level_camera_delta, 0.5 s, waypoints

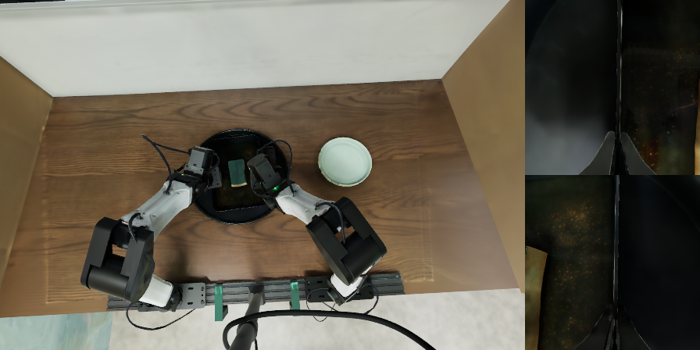R -5 833 311, -17 78 60, 98 12 14, 3. L -184 830 287, 3 91 42, 98 -11 15, 3. Camera 872, -1 94 33, 100 1 0

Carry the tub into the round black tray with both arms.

R502497501501501500541 L502496501501501499541
